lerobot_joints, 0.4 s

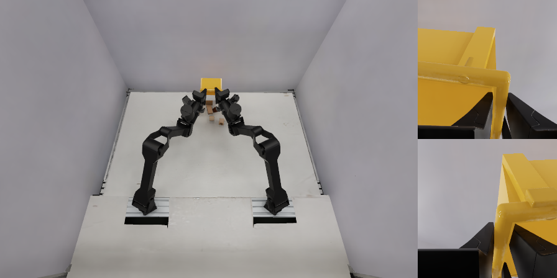R joints -23 129 78 64 0 83, 558 -31 230, 88 42 23, 26 -1 -97, 9. L joints 32 129 76 65 -1 -83, 551 27 226, 88 -43 22, -25 -2 97, 9. Camera -161 14 987, 48 -1 -87, 0 -100 1
{"right_j1.pos": -22.9, "right_j2.pos": 129.0, "right_j3.pos": 77.8, "right_j4.pos": 64.4, "right_j5.pos": 0.4, "right_j6.pos": 83.1, "right_grip.pos": 10, "left_j1.pos": 31.8, "left_j2.pos": 128.5, "left_j3.pos": 76.2, "left_j4.pos": 65.3, "left_j5.pos": -0.6, "left_j6.pos": -82.6, "left_grip.pos": 10}

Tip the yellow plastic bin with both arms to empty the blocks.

{"right_j1.pos": -21.4, "right_j2.pos": 111.9, "right_j3.pos": 86.8, "right_j4.pos": 12.0, "right_j5.pos": 2.1, "right_j6.pos": 96.6, "right_grip.pos": 0, "left_j1.pos": 30.2, "left_j2.pos": 110.8, "left_j3.pos": 86.1, "left_j4.pos": 11.2, "left_j5.pos": -2.2, "left_j6.pos": -95.8, "left_grip.pos": 0}
